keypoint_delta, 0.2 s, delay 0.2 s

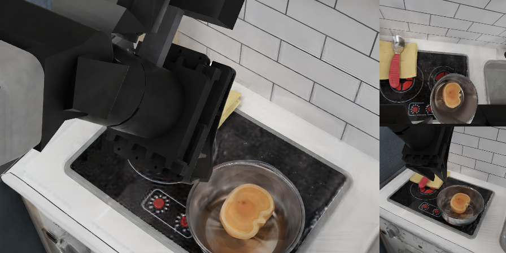R 0 475 289, 49 80 35, 79 -23 -57, 30. Camera 596, 0 82 58, 100 0 0

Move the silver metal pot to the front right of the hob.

R496498498500504492493506497
